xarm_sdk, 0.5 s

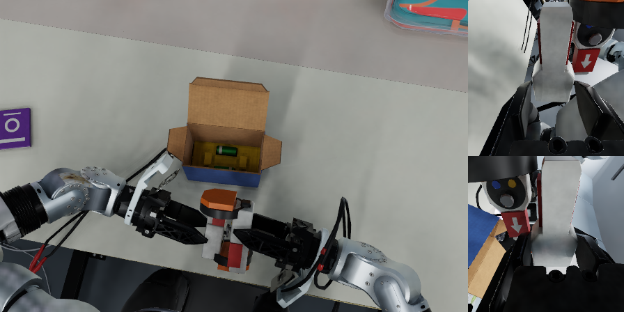R 197 -14 176, 3 100 7, -50 -5 87, 42. L 182 43 119, -6 -99 -12, -55 -7 83, 42. Camera 115 -26 899, 24 7 -97, 28 -96 0
right.set_servo_cartesian([197.1, -14.0, 175.8, 85.1, 29.7, 175.8])
right.set_gripper_position(436)
left.set_servo_cartesian([182.4, 43.2, 119.2, 98.3, -32.8, -7.9])
left.set_gripper_position(437)

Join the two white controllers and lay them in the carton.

right.set_servo_cartesian([218.6, -10.0, 176.9, 83.8, 31.9, 173.3])
right.set_gripper_position(287)
left.set_servo_cartesian([182.4, 43.2, 118.9, 98.3, -32.8, -7.9])
left.set_gripper_position(295)
